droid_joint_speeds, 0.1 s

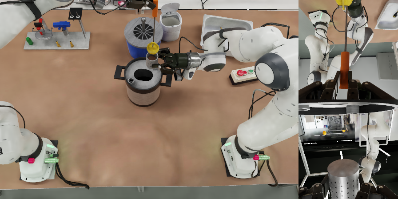R joints 14 10 12 -143 112 87 27, 339 -66 334, -15 96 24, -99 -16 0, 54. L joints -71 -3 23 -89 -49 120 -117, 350 -54 660, -12 -84 -53, 99 -13 -1, 18. Camera -288 -23 1250, 42 -2 -91, -2 -100 2

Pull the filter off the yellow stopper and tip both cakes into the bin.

[0.00, 0.00, 0.00, 0.00, 0.00, 0.00, 0.00, 0.84, -0.01, 0.00, 0.01, -0.01, 0.00, 0.00, 0.00, 1.00]
